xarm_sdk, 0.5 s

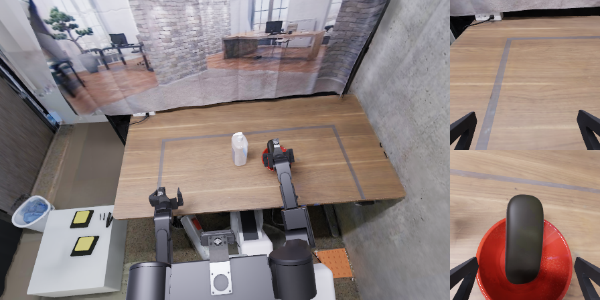R 582 -317 133, 75 -12 -65, 0 -98 18, 99. L 440 231 118, 93 0 -36, 0 -100 -1, 99. Camera -85 -20 1224, 55 -3 -83, -9 -100 -2
right.set_servo_cartesian([581.9, -317.3, 133.0, 164.5, -47.7, 11.8])
right.set_gripper_position(838)
left.set_servo_cartesian([439.7, 231.3, 117.9, -178.6, -68.8, -1.3])
left.set_gripper_position(844)

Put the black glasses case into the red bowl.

right.set_servo_cartesian([577.4, -319.8, 143.4, 163.2, -49.0, 12.7])
right.set_gripper_position(848)
left.set_servo_cartesian([440.7, 232.3, 120.1, -178.6, -68.8, -1.3])
left.set_gripper_position(842)
